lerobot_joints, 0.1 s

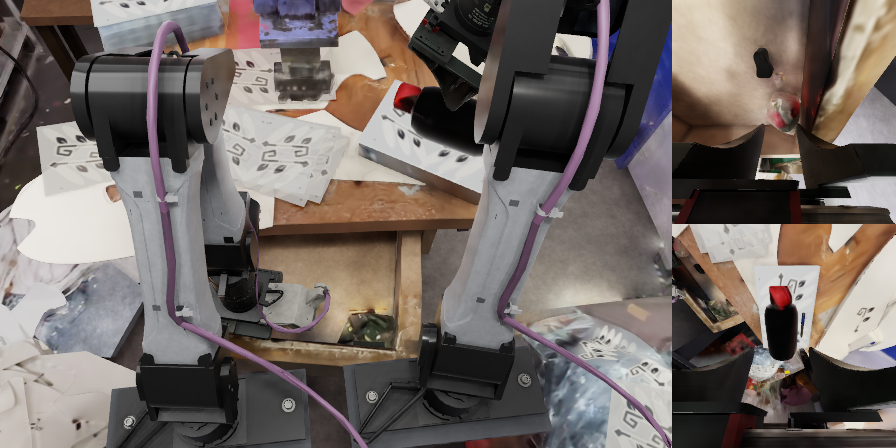R joints -15 111 96 -69 -19 -71, 373 -212 179, 18 28 -94, 84 -55 0, 86. L joints -8 125 23 12 0 97, 184 147 -99, 0 0 -100, -97 25 1, 51. Camera -116 3 699, 48 -5 -87, -10 -99 0
{"right_j1.pos": -15.2, "right_j2.pos": 110.9, "right_j3.pos": 96.4, "right_j4.pos": -69.3, "right_j5.pos": -18.7, "right_j6.pos": -70.8, "right_grip.pos": 99, "left_j1.pos": -7.6, "left_j2.pos": 125.0, "left_j3.pos": 22.7, "left_j4.pos": 11.9, "left_j5.pos": -0.4, "left_j6.pos": 97.1, "left_grip.pos": 58}

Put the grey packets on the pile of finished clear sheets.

{"right_j1.pos": -15.2, "right_j2.pos": 110.9, "right_j3.pos": 96.4, "right_j4.pos": -69.3, "right_j5.pos": -18.7, "right_j6.pos": -70.8, "right_grip.pos": 100, "left_j1.pos": -8.4, "left_j2.pos": 127.3, "left_j3.pos": 26.8, "left_j4.pos": 9.7, "left_j5.pos": -0.3, "left_j6.pos": 96.4, "left_grip.pos": 59}
